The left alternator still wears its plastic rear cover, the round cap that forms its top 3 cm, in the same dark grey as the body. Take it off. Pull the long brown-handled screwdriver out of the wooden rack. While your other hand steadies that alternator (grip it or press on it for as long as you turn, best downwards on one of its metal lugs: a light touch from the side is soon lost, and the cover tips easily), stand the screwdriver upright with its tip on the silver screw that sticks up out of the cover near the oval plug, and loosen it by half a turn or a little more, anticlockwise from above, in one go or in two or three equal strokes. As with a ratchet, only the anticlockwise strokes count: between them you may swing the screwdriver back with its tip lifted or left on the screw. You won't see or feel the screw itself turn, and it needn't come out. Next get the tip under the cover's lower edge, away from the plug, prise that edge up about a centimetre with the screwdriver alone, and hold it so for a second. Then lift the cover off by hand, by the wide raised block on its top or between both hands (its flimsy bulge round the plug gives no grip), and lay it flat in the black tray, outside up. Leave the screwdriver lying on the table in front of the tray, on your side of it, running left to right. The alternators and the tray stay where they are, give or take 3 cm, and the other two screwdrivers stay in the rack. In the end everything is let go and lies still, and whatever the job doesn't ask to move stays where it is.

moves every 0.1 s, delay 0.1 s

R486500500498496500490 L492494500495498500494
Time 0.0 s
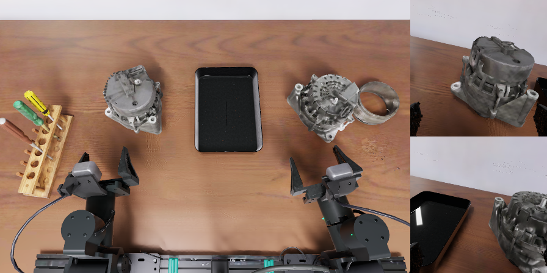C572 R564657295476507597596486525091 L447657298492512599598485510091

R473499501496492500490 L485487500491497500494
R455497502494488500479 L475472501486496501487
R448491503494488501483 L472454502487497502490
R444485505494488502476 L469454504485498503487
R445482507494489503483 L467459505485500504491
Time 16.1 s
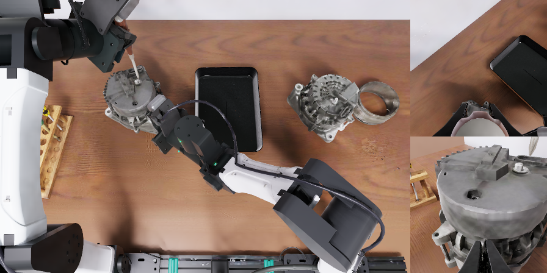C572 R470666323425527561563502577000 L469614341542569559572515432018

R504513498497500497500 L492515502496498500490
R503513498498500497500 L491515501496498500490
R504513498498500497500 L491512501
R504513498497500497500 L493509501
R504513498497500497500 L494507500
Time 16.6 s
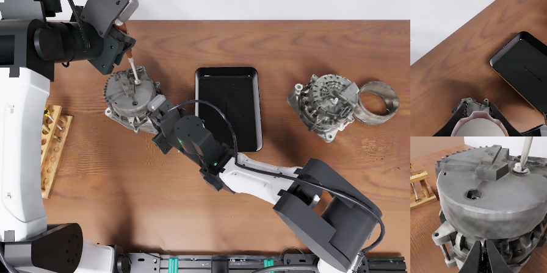C572 R470666323425527561563502577000 L468617341542570558572513432018

R503513498498500497500 L495505500
R503513498498500497500 L495504500
R503513498497500497500 L495503500
R504513498497500497500 L495503500
R503513498498500497500 L495503500
R503513498498500497500 L495503500
R504513498497500497500 L495503500
R503513498497500497500 L495503500
R504513498498500497500 L497503500
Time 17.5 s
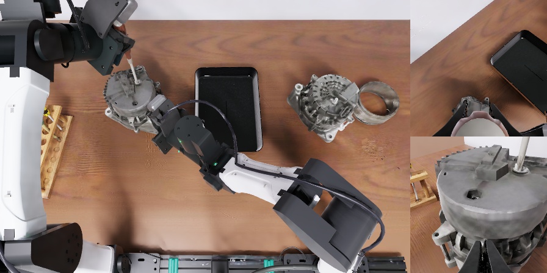C572 R470666323425527561563502577000 L467618342541570558573513433018

R503513498498500497500 L499502500
R503513498497500497500 L499502500
R504513498497500497500 L499502500
R503513498498500497500 L499502500
R503513498498500497500 L499502500
R504513498497500497500 L499502500
R504514498497500497500 L499502500
R503513498498500497500 L500502500
R503513498498500497500
R504513498497500497500 L500502500
R504513498497500497500 L501500500
R503513498498500497500 L502498500
R503513498498500497500 L503498500
R504513498497500497500 L503497501
R504513498497500497500 L503497501
R503513498498500497500 L502497501
R504513498498500497500 L502497501
R504513498497500497500 L502497501
R503513498497500497500 L502497501
R503513498498500497500 L502497501
R503513498498500497500 L501497502
R503513498497500497500 L501496502
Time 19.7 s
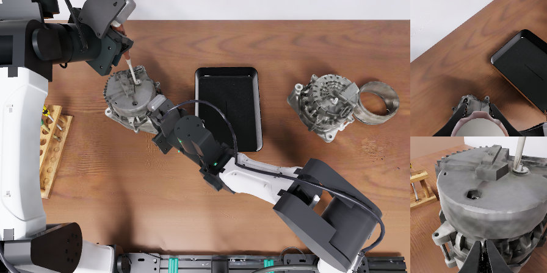C572 R470666323425527561563502577000 L467618341541571558573512433018

R504513498497500497500 L501497502
R503513498498500497500 L501497503
R504513498498500497500 L501498503
R504513498497500497500 L501498503
R504514498497500497500 L501498503
R503513498498500497500 L501492500502500500490
R503513498498500497500 L501487497504500500490
R504513498497500497500 L501482494505500500490
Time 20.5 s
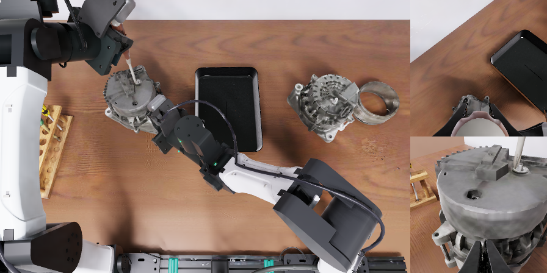C572 R470666323425527561563502577000 L467617341541570558573512433018

R504513498497500497500 L501479491506500500490
R503513498498500497500 L504474490508500500490
R503513498498500497500 L507471489509499500490
R504513498497500497500 L510469490509499500490
R504513498497500497500 L511471491509499500490
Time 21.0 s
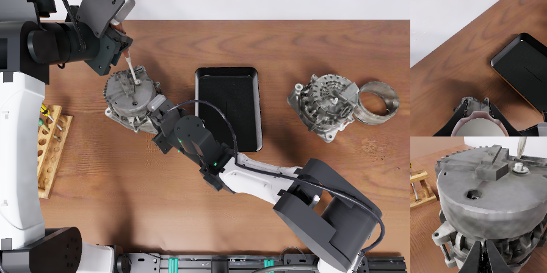C572 R470666323425527561563502577000 L469613339541568560573515433018

R503513498498500497500 L506477494507499500490
R503513498498500497500 L502481496506498500490
R504513498497500497500 L499489499504498501490
R504513498497500497500 L498495501502499501490
R503513498498500497500 L497498502501500500490
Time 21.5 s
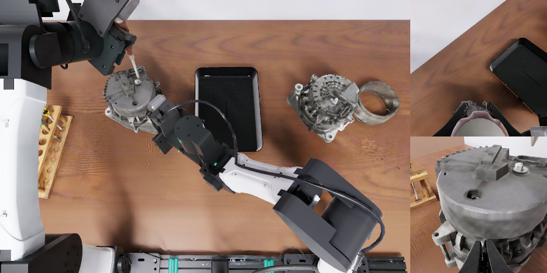C572 R470666323425527561563502577000 L470612339541567561573516434018

R503513498498500497500 L497501503500500500490
R504513498497500497500 L498501503
R504513498497500497500 L499501503
R503513498498500497500 L499499502
R503513498498500497500 L499498502
R504513498497500497500 L499498502
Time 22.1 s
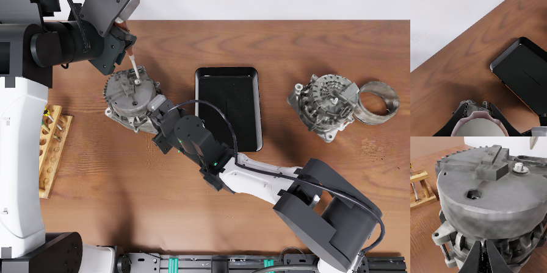C572 R470666323425527561563502577000 L470613339541568561573516433018

R504513498497500497500 L499498501
R503513498498500497500 L499498501
R503513498498500497500 L499498501
R504514498497500497500 L499498501
R503513498497500497500 L499498501
R503513498498500497500 L499498501
R503513498498500497500 L499498501
R504513498497500497500 L499498501
R503513498497500497500 L499498501
R503513498498500497500 L500498501
R503513498498500497500
R504513498497500497500
R504513498497500497500
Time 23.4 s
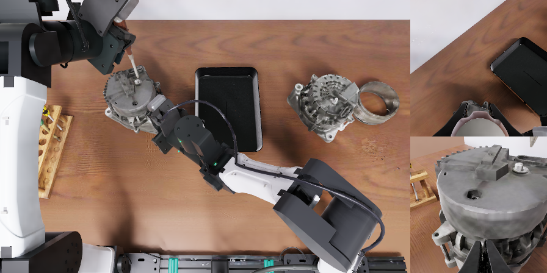C572 R470666323425527561563502577000 L469612340541567561573516433018

R503513498498500497500
R504513498498500497500 L499501501
R504513498497500497500 L499503501
R503513498497500497500 L497506502498500500490
R503513498498500497500 L497508503
R503513498498500497500 L496510504497500500490
R503513498497500497500 L496510503497500500490
R504513498497500497500 L497509502497500500490
R503513498498500497500 L498508501
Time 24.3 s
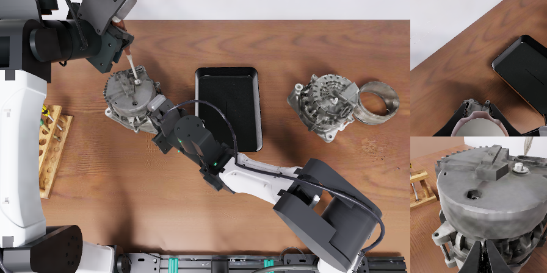C572 R470666323425527561563502577000 L468615341541569560573514433018

R503513498498500497500 L499506501497500500490
R504513498497500497500 L499505500
R503513498497500497500 L499504500
R504513498498500497500 L499502500
R503513498498500497500
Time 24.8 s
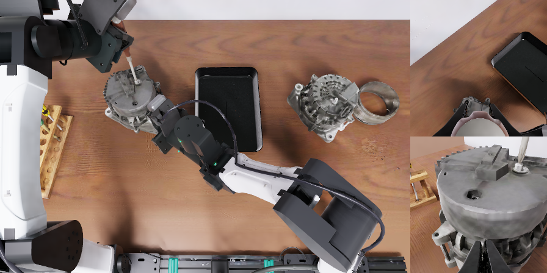C572 R470666323425527561563502577000 L467617342541570558573513433018

R504513498497500497500
R503513498497500497500
R504513498498500497500
R504513498498500497500
R503513498497500497500
R503513498497500497500
R503513498498500497500
R504513498498500497500
R504513498497500497500
R504513498497500497500
R503513498498500497500 L502501500499498499490
R503513498498500497500 L504502500497496498490
R504513498497500497500 L498502504495487496490
R504513498497500497500 L490502508493478495490
R503513498498500497500 L484502512493468495490
R503513498498500497500 L481501516495461495490
R504513498497500497500 L482499515497457496490
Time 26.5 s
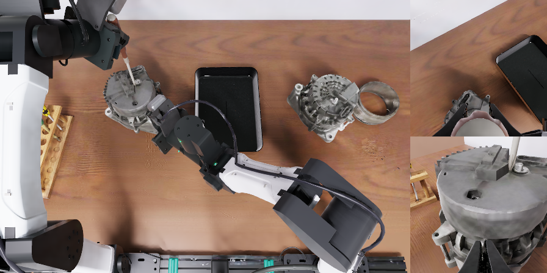C572 R470666323425527561563502577000 L464617344530572562588505452018

R504513498497500497500 L481500512498454497490
R503513498498500497500 L481499507500453498490
R503513498498500497500 L480497505502452499490
R504513498497500497500 L479495500504452498490
R504513498497500497500 L479493497507452497490
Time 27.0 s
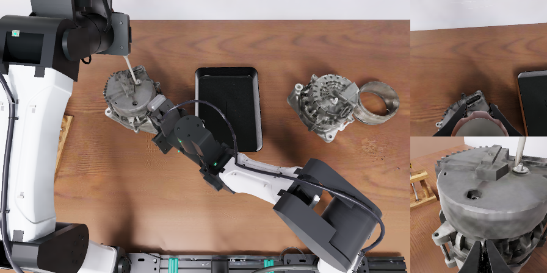C572 R470666323425527561563502577000 L461617347499574568600502499018

R503513498498500497500 L478492493509454496490
R504513498498500497500 L479493490510455495490
R503513498497500497500 L479496488508462495490
R504513498497500497500 L481498488506469495490
R503513498498500497500 L484498491505478498490
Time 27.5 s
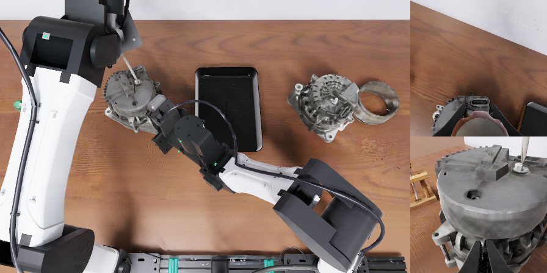C572 R470666323425527561563502577000 L457617344473571565590494543018

R503513498498500497500 L490497494504485500490
R504513498497500497500 L493498496501494503490
R504513498497500497500 L494500498498501505490
R503513498498500497500 L508501503496520509490
R503513498498500497500 L524502507493538511490
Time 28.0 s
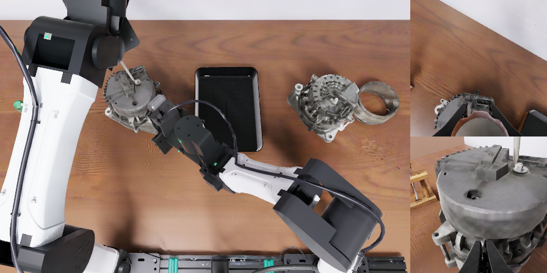C572 R470666323425527561563502577000 L456617343472572564589494545018

R504513498497500497500 L532501509495557511490
R504513498497500497500 L535499508498570509490
R503513498498500497500 L528495500504574510490
R503513498498500497500 L524492492510575510490
R504513498497500497500 L521493486512564510490
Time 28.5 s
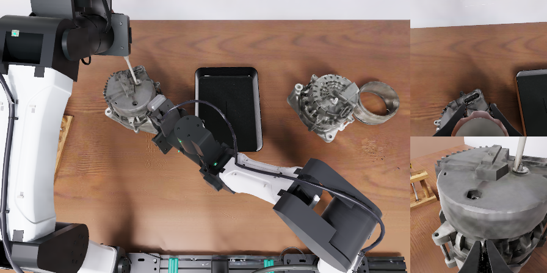C572 R470666323425527561563502577000 L462617346517574566596502473018

R504513498497500497500 L519497482511552510490
R503513498498500497500 L518500484507535507490
R503513498498500497500 L513500489505521504490
R504513498497500497500 L510501494502509502490
R504513498497500497500 L508502496499502500490
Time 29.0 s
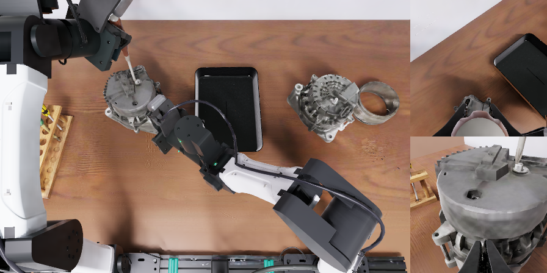C572 R470666323425527561563502577000 L467616342540570559575512435018

R503513498498500497500 L500503500496490497490
R504513498498500497500 L492503505493480495490
R504513498497500497500 L486503509493469495490
R504513498497500497500 L482502513494462495490
R503513498498500497500 L482500514497457496490
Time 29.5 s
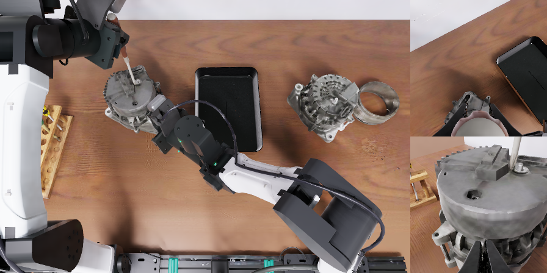C572 R470666323425527561563502577000 L464617344530572562588505452018

R503513498498500497500 L481500512498455497490
R504513498497500497500 L481499507500454498490
R504513498497500497500 L480498503501453499490
R503513498498500497500 L479495500505452498490
R503513498498500497500 L479493497507452498490
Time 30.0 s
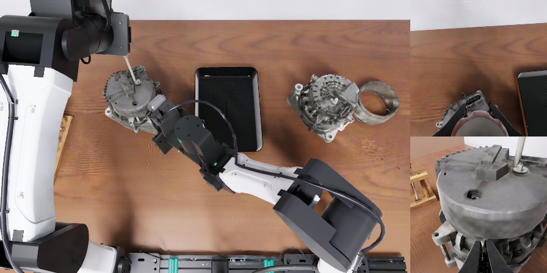C572 R470666323425527561563502577000 L461617347499574568600502499018

R504513498498500497500 L478493493508453496490
R504513498497500497500 L478493490510455494490
R504513498497500497500 L479495489509462495490
R503513498498500497500 L482497488507469496490
R503513498498500497500 L485499490504478498490
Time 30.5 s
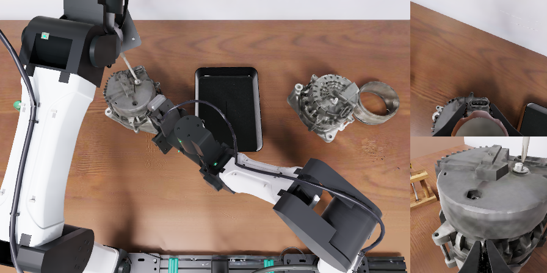C572 R470666323425527561563502577000 L457616344473571566590494543018

R504513498498500497500 L489498493503485500490
R504513498497500497500 L492498496501494503490
R504514498497500497500 L493498499499501505490
R504513498498500497500 L508500504496520509490
R503513498498500497500 L524502507493538511490
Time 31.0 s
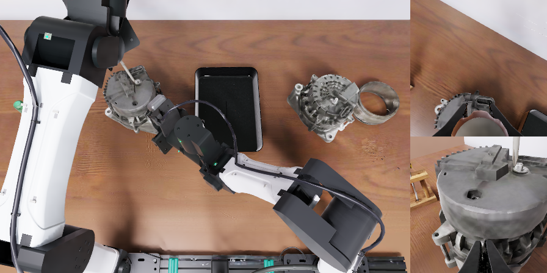C572 R470666323425527561563502577000 L456617343472572564589495545018

R503513498497500497500 L532500509496557511490
R504513498497500497500 L535498509499570509490
R504513498498500497500 L528496500504574510490
R503513498498500497500 L524494490509575510490
R503513498497500497500 L521495485511564510490
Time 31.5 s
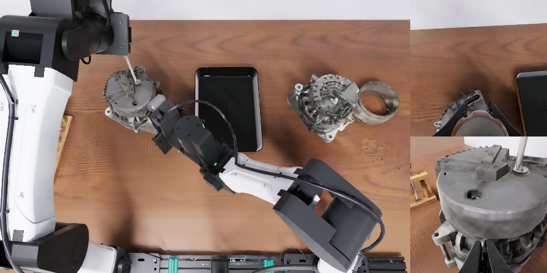C572 R470666323425527561563502577000 L462617347517573566596502472018

R504513498497500497500 L520498481510552510490
R504513498498500497500 L518500483507535507490
R503513498498500497500 L513500489505521504490
R504513498497500497500 L508500494503511502490
R504513498497500497500 L504501496501506501490
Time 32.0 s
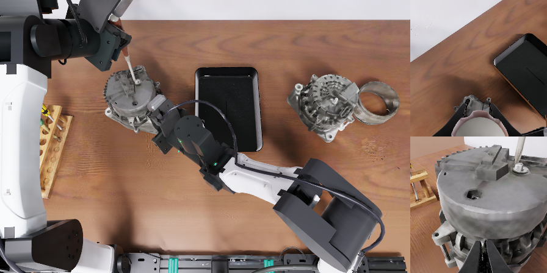C572 R470666323425527561563502577000 L467616342540570559575512435018

R503513498498500497500 L502501497
R504513498498500497500 L501501498
R504513498497500497500
R504513498497500497500
R503513498498500497500
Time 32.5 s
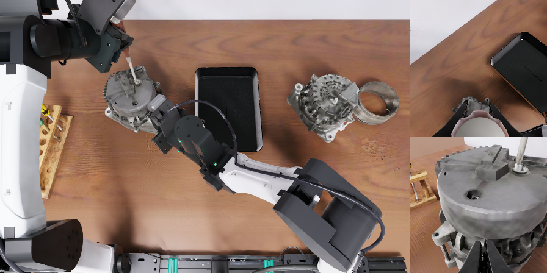C572 R470666323425527561563502577000 L467617342542570558573512433018

R503513498498500497500
R504513498497500497500
R504513498497500497500
R503513498498500497500
R503513498498500497500
R504513498497500497500
R504513498497500497500 L503502499499497500490
R504513498498500497500 L505503500497495500490
R503513498498500497500 L498503503495486498490
R504513498498500497500 L491502507494477496490
R504513498497500497500 L484501512494468495490
R504514498497500497500 L480500515495461495490
R503513498498500497500 L480500513496457496490
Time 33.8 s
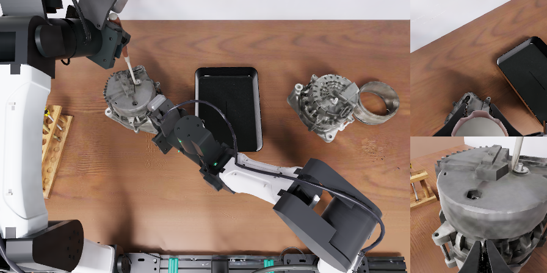C572 R470666323425527561563502577000 L464617344530573562588505452018

R503513498498500497500 L480499512498454497490
R504513498498500497500 L481498508500453498490
R504513498497500497500 L480496505503452499490
R504513498497500497500 L479493501506452498490
R504513498498500497500 L478491498508452498490
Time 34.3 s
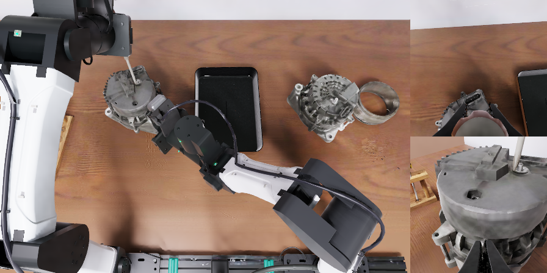C572 R470666323425527561563502577000 L461618347499574567600502499018

R503513498498500497500 L478491494509454496490
R504513498497500497500 L478491491510455494490
R504513498497500497500 L479494489509462495490
R503513498498500497500 L481495489508468496490
R503513498498500497500 L485496491506478498490
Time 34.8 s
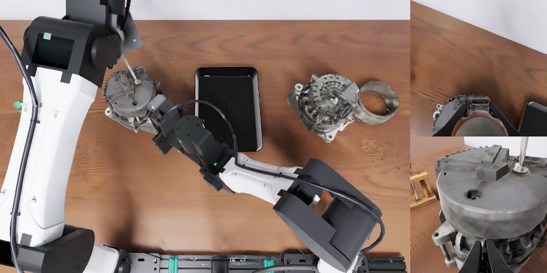C572 R470666323425527561563502577000 L457617344473570566590495543018

R504513498497500497500 L488497493504485500490
R503513498497500497500 L491497495503490502490
R503513498498500497500 L493497496502493503490
R503513498498500497500 L493490496501494502490
R504513498497500497500 L492483496501494501490
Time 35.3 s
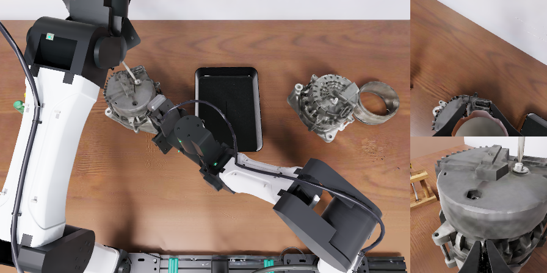C572 R470666323425527561563502577000 L455617342468571563586493551018

R504513498497500497500 L484471496503491496490
R503513498498500497500 L477466495505488491490
R503513498498500497500 L462478486505482483490
R504513498497500497500 L453492480505479478490
R504513498497500497500 L450505471503478474490
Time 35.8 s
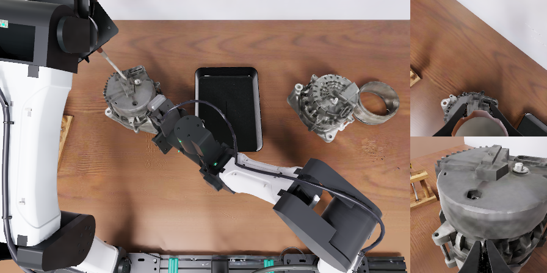C572 R470666323425527561563502577000 L444610338470576558575482563018

R503513498498500497500 L453507461503478472490
R503513498498500497500 L458509457504479471490
R504513498497500497500 L462513457504480471490
R504513498497500497500 L466519459503480471490
R503513498498500497500 L470522461503481471490
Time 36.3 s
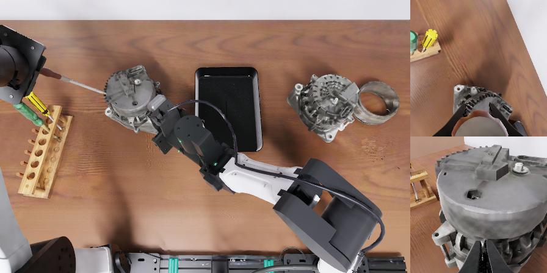C572 R470666323425527561563502577000 L422617320481584551540459582018

R503513498498500497500 L475526463503481471490
R504513498498500497500 L479529465504482471490
R504513498497500497500 L486533468505482471490
R504513498497500497500 L489536470505482472490
R504513498498500497500 L496540472504482472490
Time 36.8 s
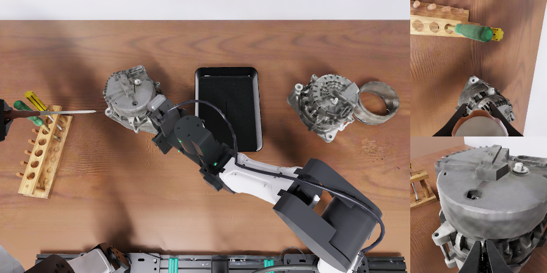C572 R470666323425527561563502577000 L410632303500588548496452588018

R503513498498500497500 L499543475504481472490
R503513498497500497500 L505547477504481472490
R504513498497500497500 L508549479504480472490
R504513498498500497500 L515550482504480472490
R503513498498500497500 L519549485503480472490
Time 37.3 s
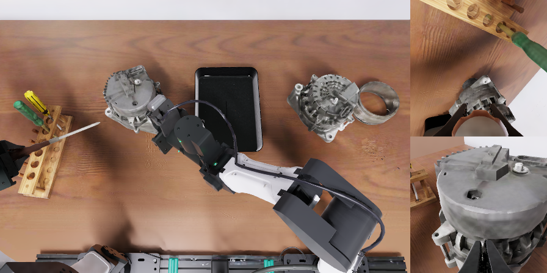C572 R470666323425527561563502577000 L410654292517583552456459580018

R503513498497500497500 L523536495503485478490
R504513498497500497500 L523523504502489484490
R504513498498500497500 L519508509502493491490
R503513498498500497500 L517502509501496494490
R504513498497500497500 L512500506501497496490
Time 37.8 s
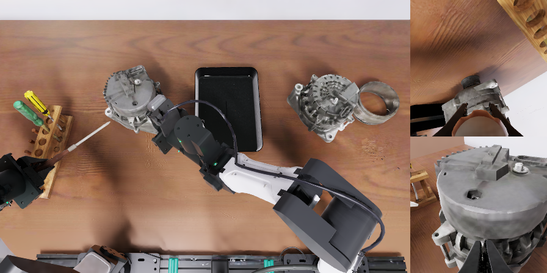C572 R470666323425527561563502577000 L417664292525578557439467572018

R504513498497500497500 L508501503500498497490
R503513498498500497500 L505501501
R503513498498500497500 L505501501
R504513498497500497500 L505501501
R504513498497500497500 L505501501
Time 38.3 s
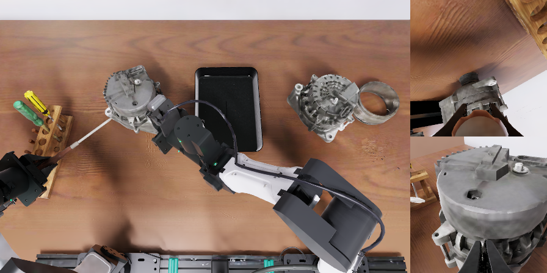C572 R470666323425527561563502577000 L417664293525578557437468571018

R503513498498500497500 L505501501
R503513498498500497500 L505501501
R504513498498500497500 L504501501
R504513498497500497500 L502500501
R504513498497500497500
R503513498498500497500
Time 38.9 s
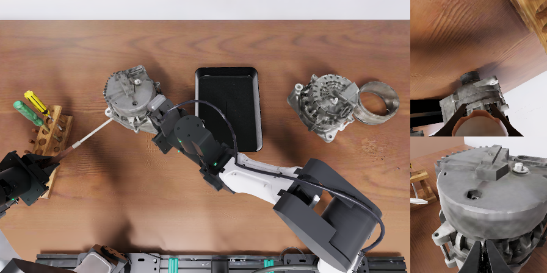C572 R470666323425527561563502577000 L418664293526578557437469571018

R504513498498500497500
R504513498497500497500 L503501501
R504514498497500497500 L505501502
R504513498498500497500 L507502504
R504513498498500497500 L508502505
R504513498497500497500 L508503505
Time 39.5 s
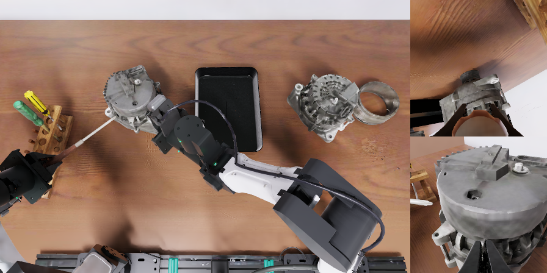C572 R470666323425527561563502577000 L420664295526577558438468571018

R504513498497500497500 L508502505
R503513498498500497500 L505502504
R503513498498500497500 L504502503
R504513498497500497500 L501502502
R504513498497500497500 L501502501
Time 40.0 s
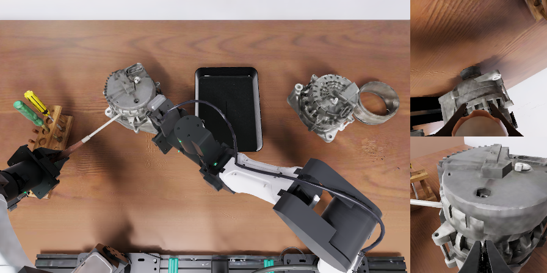C572 R470666323425527561563502577000 L424664297527577558437469571018

R503513498498500497500
R503513498498500497500
R504513498497500497500 L499501499
R504513498497500497500 L499501500
R504513498498500497500 L498501500
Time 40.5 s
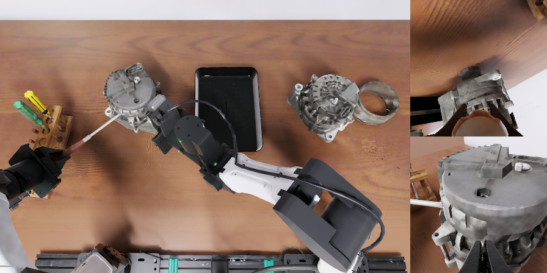C572 R470666323425527561563502577000 L424665297527577558437469571018

R503513498498500497500 L498501500
R503513498497500497500 L499501500
R504513498497500497500
R503513498498500497500 L499501500
R503513498498500497500 L499501500
R504513498497500497500 L499501500
R504513498497500497500
R504513498498500497500
R503513498498500497500 L499499499
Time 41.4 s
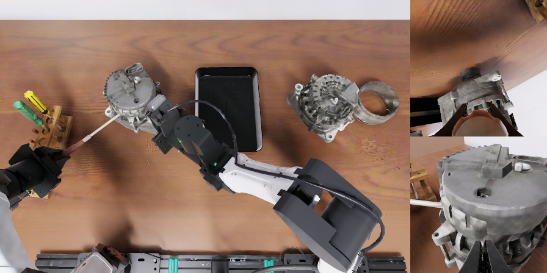C572 R470666323425527561563502577000 L424665297526578557437469571018

R504513498497500497500 L499498499
R504513498497500497500 L499495500
R503513498498500497500 L499492500
R503513498498500497500 L499490500
R504513498498500497500 L498487501
R504514498497500497500 L497485503
R503513498497500497500 L496483504502500503490
R504513498498500497500 L496485503502500503490
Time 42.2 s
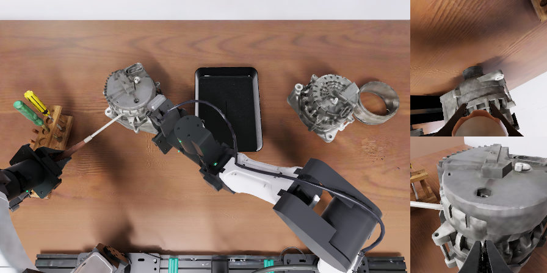C572 R470666323425527561563502577000 L425664296527578556436471572018

R504513498498500497500 L496485503502500502490
R503513498497500497500 L496486503
R504513498497500497500 L495487503
R503513498498500497500 L495488503
R503513498498500497500 L496488503502500502490
